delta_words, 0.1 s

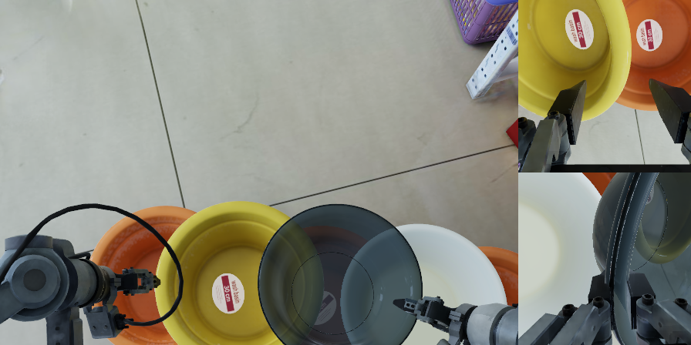R 228 1110 137, -55 78 30, -75 -62 24, 10. L -193 1126 173, 32 94 14, -94 33 -4, 53. Camera 1440, 0 95 31, 100 0 0

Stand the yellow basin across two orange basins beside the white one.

R down 7 away 3 tipaway 0 close 10 L right 0 tipaway 0 open 1
